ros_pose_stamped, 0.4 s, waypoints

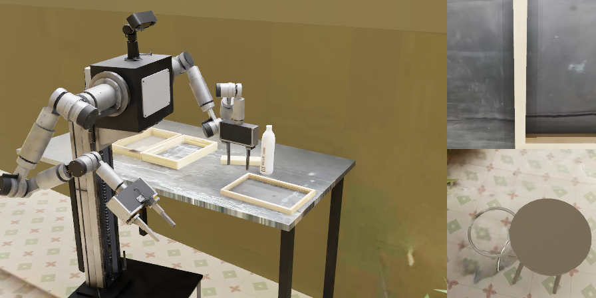R 314 -413 89, 77 -3 -64, -3 -100 1, 92. L 355 173 91, 0 0 -100, 97 -25 0, 83. Camera 948 -1610 842, -32 88 -34, 94 35 0
right_pose: {position: {x: 0.3144, y: -0.4134, z: 0.0886}, orientation: {x: 0.904, y: -0.011, z: 0.427, w: 0.009}}
right_gripper: {position: 0.0920}
left_pose: {position: {x: 0.3554, y: 0.1730, z: 0.0908}, orientation: {x: -0.791, y: -0.611, z: 0.001, w: 0.001}}
left_gripper: {position: 0.0833}

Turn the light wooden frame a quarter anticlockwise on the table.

finished: true
